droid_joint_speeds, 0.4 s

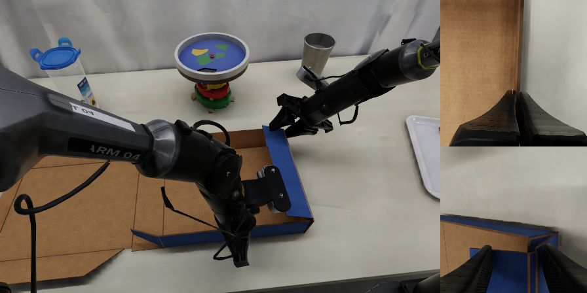R joints 4 113 -60 60 42 -38, 371 -135 75, 18 61 -77, 0 -78 -62, 43. L joints -59 106 -53 -15 29 41, 148 -15 58, 0 -24 -97, -100 -2 0, 2. Camera -49 37 548, 63 -4 -78, -9 -100 -2

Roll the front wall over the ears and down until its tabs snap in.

[0.41, -0.04, -0.20, -1.23, -0.17, 1.35, 0.69, 0.00, 0.00, 0.00, 0.00, 0.00, -0.01, 1.00]
